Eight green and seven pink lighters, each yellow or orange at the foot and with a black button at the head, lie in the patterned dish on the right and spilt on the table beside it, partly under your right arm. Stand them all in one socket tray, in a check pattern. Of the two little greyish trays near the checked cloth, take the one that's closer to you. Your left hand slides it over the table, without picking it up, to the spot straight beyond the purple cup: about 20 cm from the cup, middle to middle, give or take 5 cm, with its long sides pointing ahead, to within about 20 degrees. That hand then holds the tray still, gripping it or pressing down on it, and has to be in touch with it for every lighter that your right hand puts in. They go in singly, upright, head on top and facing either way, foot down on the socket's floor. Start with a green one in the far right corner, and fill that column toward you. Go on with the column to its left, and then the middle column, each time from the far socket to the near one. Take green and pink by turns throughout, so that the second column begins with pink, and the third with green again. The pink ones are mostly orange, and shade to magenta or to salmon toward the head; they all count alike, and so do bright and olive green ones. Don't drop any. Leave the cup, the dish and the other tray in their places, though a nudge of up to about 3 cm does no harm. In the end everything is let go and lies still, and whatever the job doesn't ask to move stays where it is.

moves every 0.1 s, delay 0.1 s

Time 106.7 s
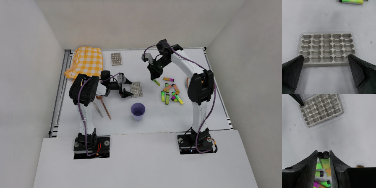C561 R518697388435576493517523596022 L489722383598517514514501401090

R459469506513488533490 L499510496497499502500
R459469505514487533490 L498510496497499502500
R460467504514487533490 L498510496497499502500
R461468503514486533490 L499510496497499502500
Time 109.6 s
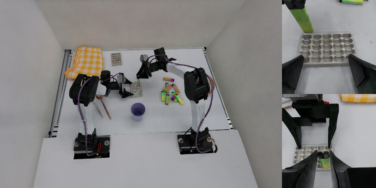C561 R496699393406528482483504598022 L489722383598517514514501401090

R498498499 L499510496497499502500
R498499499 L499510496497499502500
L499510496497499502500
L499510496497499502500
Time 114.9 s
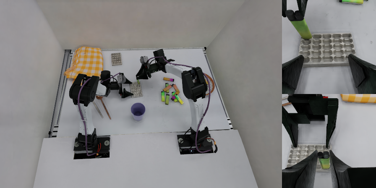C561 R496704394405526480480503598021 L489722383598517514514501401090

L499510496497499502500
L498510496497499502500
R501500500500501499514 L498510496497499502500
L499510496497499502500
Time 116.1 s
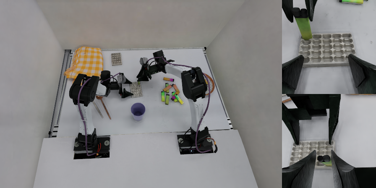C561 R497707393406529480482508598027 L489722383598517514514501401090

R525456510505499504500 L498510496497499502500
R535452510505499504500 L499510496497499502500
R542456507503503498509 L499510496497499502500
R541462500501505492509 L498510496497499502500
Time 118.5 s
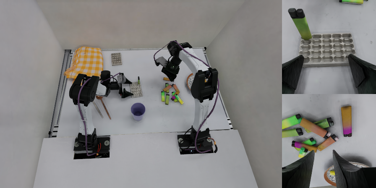C561 R554705391480598495538512592033 L489722383598517514514501401090

R521508500498505487500 L498510496497499502500
R516505500498504490500 L499510496497499502500
R511504499496526493500 L498510496497499502500
R507502498494549495500 L499510496497499502500
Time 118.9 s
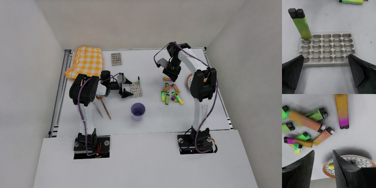C561 R559707392491600495544508590033 L489722383598517514514501401090

R505500500494569496500 L499510496497499502500
R504496501494579496500 L499510496497499502500
R505495501494585496500 L499510496497499502500
R503495500494587496500 L498510496497499502500
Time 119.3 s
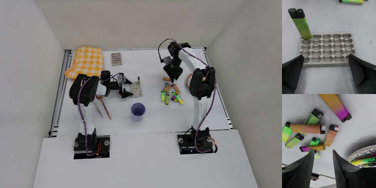C561 R559709391492599494585510552033 L489722383598517514514501401090

R501496500494588496500 L499510496497499502500
R501497501494588496500 L499510496497499502500
R501497501493588496500 L499510496497499502500
R501494503495589496500 L499510496497499502500
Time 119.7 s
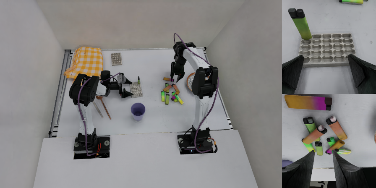C561 R560710390492599492596506474033 L489722383598517514514501401090

R501490507500565496500 L498510496497499502500
R501489509504542497500 L498510497497499502500
R502490511506522498500 L499510496497499502500
R503495509505512499500 L499510496497499502500
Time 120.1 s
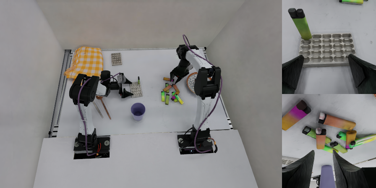C561 R559712389492599491566498425033 L489722383598517514514501401090

R504495506504507499500 L499510496497499502500
R504495505504505499500 L498510496497499502500
R505493504504503499500 L498510497497499502500
R505492503504503499500 L498510496497499502500
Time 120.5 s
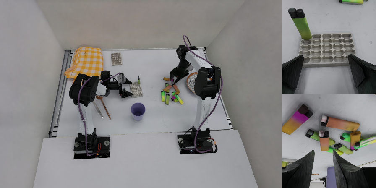C561 R559713390492599492561499421033 L489722383598517514514501401090

R505490503504502499500 L499510496497499502500
R505490503504502499500 L499510496497499502500
R505488503504502499500 L498510496497499502500
R505488503503502499500 L498510497497499502500
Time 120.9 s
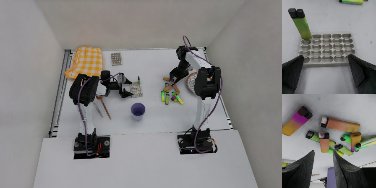C561 R559714390492599492560499420034 L489722383598517514514501401090

R505489503503502499500 L499510497497499502500
R504491502 L499510496497499502500
R503495501 L498510496497499502500
R502498501 L499510496497499502500
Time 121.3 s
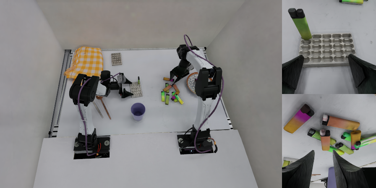C561 R559711391492600495560501420034 L489722383598517514514501401090

L499510496497499502500
L499510496497499502500
L499510496497499502500
L499510496497499502500
L499510496497499502500
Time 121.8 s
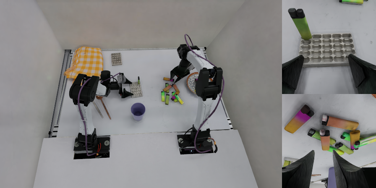C561 R560711391492600496559501419034 L489722383598517514514501401090

L498510496497499502500
L499510496497499502500
L499510496497499502500
L498510496497499502500
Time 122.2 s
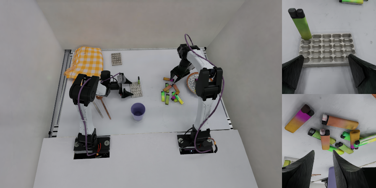C561 R560710391492600496559501419034 L489722383598517514514501401090

R500502499 L498510496497499502500
R500502499 L499510496497499502500
R502513500497500504509 L499510496497499502500
R503521501495500506509 L499510496497499502500
R502523501495500507507 L498510497497499502500
R500527501495499507500 L498510496497499502500
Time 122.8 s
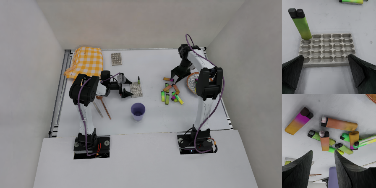C561 R561712391491599494558500418040 L489722383598517514514501401090

R496524501497498507500 L498510496497499502500
R494521500498497506500 L498510496497499502500
R494520499498497505500 L499510496497499502500
R495521497498498504500 L499510496497499502500
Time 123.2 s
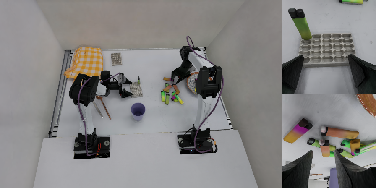C561 R562716392488599492557501418040 L489722383598517514514501401090

R496522496498498504500 L498510496497499502500
R496522495498498503500 L499510496497499502500
R496520496498498503500 L498510496497499502500
R496519496498498503500 L498510496497499502500
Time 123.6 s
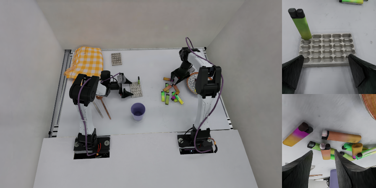C561 R562719392487599492557501418040 L489722383598517514514501401090

R497519495497498503500 L499510496497499502500
R497518494497498503500 L499511496497499502500
R497516494497498503500 L499510496497499502500
R497514494497498503500 L499510496497499502500
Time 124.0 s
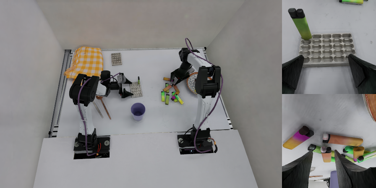C561 R562721393487599493557502418040 L489722383598517514514501401090

R497513494497498503500 L498510496497499502500
R496513494497498503500 L498510496497499502500
R496513494497498503500 L499510496497499502500
R497511494498498502500 L499510496497499502500
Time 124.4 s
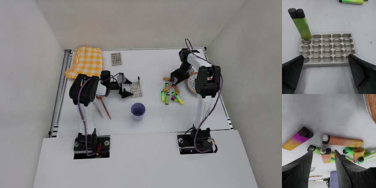C561 R562722392486599492558501418040 L489722383598517514514501401090

R498507496 L498510496497499502500
R499502499 L498510497497499502500
L499510496497499502500
R501499502 L499510496497499502500
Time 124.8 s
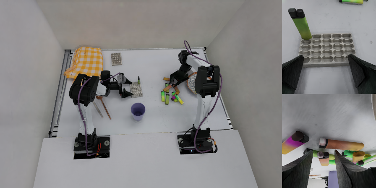C561 R561724391484598489559501419040 L489722383598517514514501401090

L498510496497499502500
L498510496497499502500
L498510496497499502500
L499510496497499502500
L499510496497499502500
L498510496497499502500
L498510496497499502500
L499510496497499502500
L498510496497499502500
R500499501500500500468 L498510496497499502500
R500500501500500500468 L499510496497499502500
R500499501500500500475 L498510496497499502500
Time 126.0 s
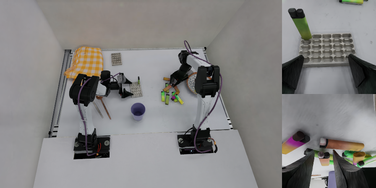C561 R561724391484598490559501419027 L489722383598517514514501401090

R500499499499500500488 L499510496497499502500
R500498499499500500488 L498510496497499502500
R500498499499500500488 L498510496497499502500
R500493499 L499510496497499502500
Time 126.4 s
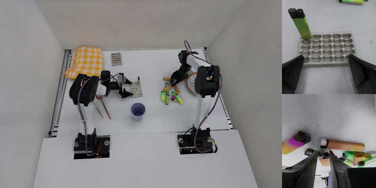C561 R561724391484598490559502419021 L489722383598517514514501401090

R500489499 L498510497497499502500
R500475499 L498510496497499502500
R500462499 L499510496497499502500
R500454498 L499510496497499502500
R500451495 L499510496497499502500
R501462491 L498510496497499502500
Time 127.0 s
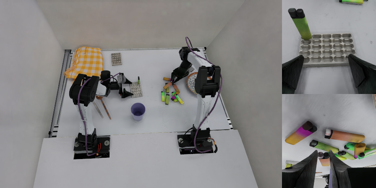C561 R561717394484598492559503419021 L489722383598517514514501401090

R501472490 L498510496497499502500
R501481490 L498510496497499502500
R500483492 L499510497497499502500
R500484495 L499510496497499502500
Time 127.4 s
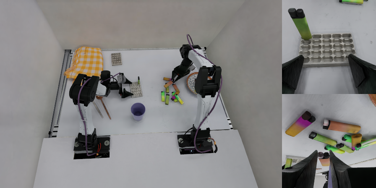C561 R561713392484598489559501419021 L489722383598517514514501401090

R500484496 L499510496497499502500
R500484498 L499510496497499502500
R500486499 L498510496497499502500
R500492500 L498510496497499502500
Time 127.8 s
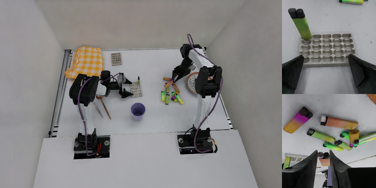C561 R561710391484598489559500419021 L489722383598517514514501401090

L499510496497499502500
R500503500 L499510496497499502500
R500505500 L499510496497499502500
R500505500 L498510497497499502500
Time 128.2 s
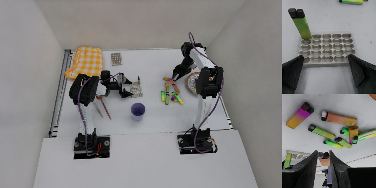C561 R561708391484598490559502419021 L489722383598517514514501401090

R500505500 L498510496497499502500
R500504500 L499510496497499502500
R500504500 L499510496497499502500
R500504500 L499510497497499502500
R500504500 L498510496497499502500
R500504500 L498510496497499502500
R500504500 L499510496497499502500
R500504500 L499510496497499502500
R500504500 L498510496497499502500
R500504500 L498510496497499502500
R500504500 L499510496497499502500
R500504500 L499510496497499502500
R500503500 L498510496497499502500
R500503500 L498510496497499502500
R500501499 L499510496497499502500
L499510496497499502500
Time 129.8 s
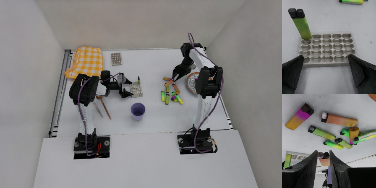C561 R561709392484598490559501419021 L489722383598517514514501401090

L498510496497499502500
L499510496497499502500
R500499500504477502490 L499510496497499502500
R500499500507454504490 L498510497497499502500
R500499500511434506490 L499510496497499502500
R499497500512423507490 L499510496497499502500
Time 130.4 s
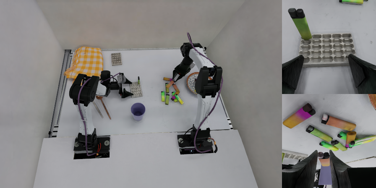C561 R562710392484598490574505432021 L489722383598517514514501401090

R497495497512416507490 L499510496497499502500
R497494497513414507490 L498510496497499502500
R499494497513413508490 L499510496497499502500
R500495498513412508490 L499510496497499502500
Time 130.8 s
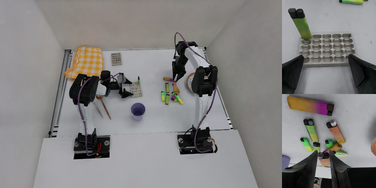C561 R561710392484598489599516501021 L489722383598517514514501401090

R490485499515432511490 L499510496497499502500
R478475498516452514490 L498510497497499502500
R467465498517469519490 L498510496497499502500
R459453501520478522490 L499510496497499502500
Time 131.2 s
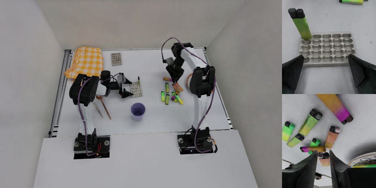C561 R560711390483598486578522558021 L489722383598517514514501401090

R454450503521482524490 L499510496497499502500
R451454502520483525490 L498510497497499502500
R449461501518483525490 L498510496497499502500
R448466500517483525490 L499510496497499502500
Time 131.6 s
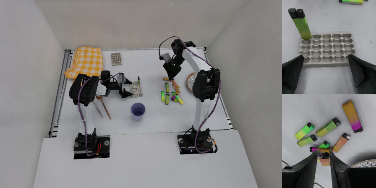C561 R550701390466594496563526573021 L489722383598517514514501401090

R446467500517483525490 L499510496497499502500
R445467500518483526490 L498510497497499502500
R444466500519483526490 L498510496497499502500
R444466500519483527490 L499510496497499502500
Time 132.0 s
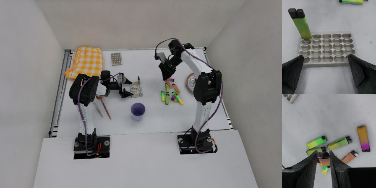C561 R539698388449586499548530583021 L489722383598517514514501401090

R443466501520482527490 L499510496497499502500
R443467501520482527490 L498510496497499502500
R443467500520481527490 L498510496497499502500
R443466500520481527490 L499510496497499502500
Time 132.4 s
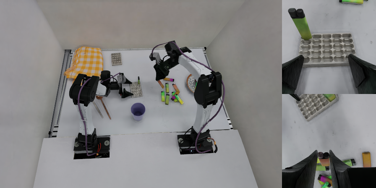C561 R526696387434575499531528591021 L489722383598517514514501401090

R444465499521480527490 L499510496497499502500
R444464498521480527490 L499510496497499502500
R445464497521480527490 L498510496497499502500
R445464497521479527490 L498510497497499502500
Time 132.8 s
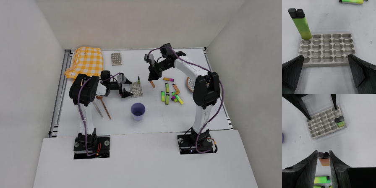C561 R513695386421562496512522597021 L489722383598517514514501401090

R446465496520479527490 L498510496497499502500
R447468495519479527490 L499510496497499502500
R457487498515483521490 L499511496497499502500
R468503500510488515490 L498510496497499502500
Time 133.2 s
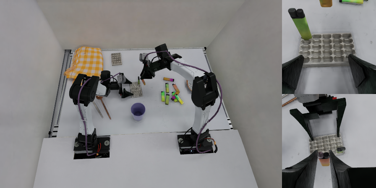C561 R501690385411546491494508599021 L489722383598517514514501401090

R479512502506492510490 L498510496497499502500
R487512502504494507490 L499510496497499502500
R490506501505494507490 L499510496497499502500
R491502500505495507490 L498510496497499502500
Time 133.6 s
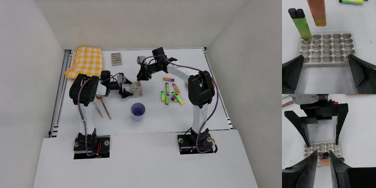C561 R496696386410541488489505599021 L489722383598517514514501401090

R493502500504495506490 L498510497497499502500
R494500500503495506490 L499510496497499502500
R495499500503495506490 L499510496497499502500
R496499501503496506490 L499510496497499502500
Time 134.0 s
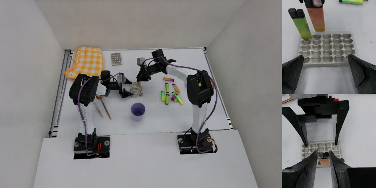C561 R496699387410541487488504599021 L489722383598517514514501401090

R497499501504496506490 L498510496497499502500
R497499500503496505490 L499510496497499502500
R497499500503496505490 L499510496497499502500
R497498500503497505490 L499510496497499502500
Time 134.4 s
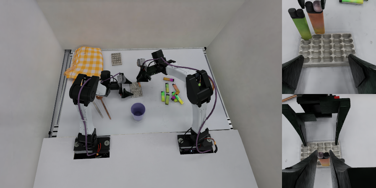C561 R496701387409540487487503599021 L489722383598517514514501401090

R496496500502497505490 L498510496497499502500
R496495499502497505490 L498510496497499502500
R496493500502496505490 L499510496497499502500
R496493500502496505490 L499510496497499502500
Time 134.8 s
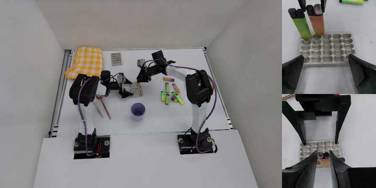C561 R496702387409540487487503599021 L489722383598517514514501401090

R496493500502496505490 L498510497497499502500
R496492500502497504490 L499510496497499502500
R496492501503498504490 L499510496497499502500
R497493502502499503490 L498510496497499502500
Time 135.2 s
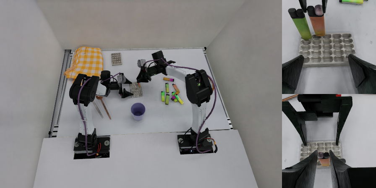C561 R496702386409538485485503599021 L489722383598517514514501401090

R498494502 L499510496497499502500
R499496501 L499510496497499502500
R500498501 L499510496497499502500
L498510496497499502500
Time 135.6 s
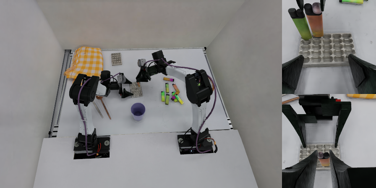C561 R495701387408536485484501599021 L489722383598517514514501401090

L498510496497499502500
L499510496497499502500
L498510496497499502500
L499510496497499502500
L499510496497499502500
L498510496497499502500
L498510497497499502500
L499510496497499502500
L499510496497499502500
L499510496497499502500
R501500501 L498510496497499502500
R502502502 L498510497497499502500
R503503502 L499510496497499502500
R504504503 L499510496497499502500
R503505502 L498510497497499502500
R503506501 L498510497497499502500
R502508500 L499510496497499502500
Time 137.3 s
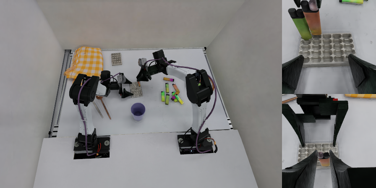C561 R496700388408536486485500599021 L489722383598517514514501401090

R501510499 L499510496497499502500
R500511499 L499510496497499502500
R499512498 L499510496497499502500
R499513498 L498510497497499502500
R498514498 L498510496497499502500
R498514498 L499510496497499502500
R497514498 L499510496497499502500
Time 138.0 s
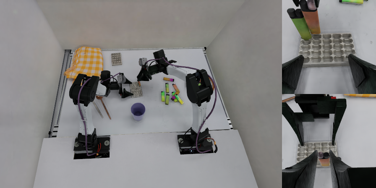C561 R497701389408536487486500599021 L489722383598517514514501401090

R498513498 L498510496497499502500
R498513497 L498510496497499502500
R498512498 L499510496497499502500
R498512497 L499510496497499502500
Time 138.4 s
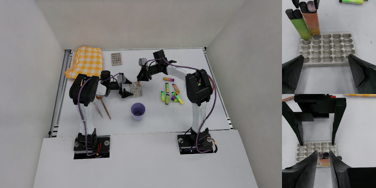C561 R497701389408536487486500599021 L489722383598517514514501401090

R498511497 L499510496497499502500
R498508497 L499510496497499502500
R499505497 L499510496497499502500
R499505497 L498510497497499502500
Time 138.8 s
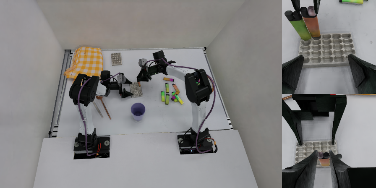C561 R497703389408536486486501599021 L489722383598517514514501401090

R499505497 L499510497497499502500
R499505497 L499510496497499502500
R500504498 L499510496497499502500
R500504498 L498510497497499502500
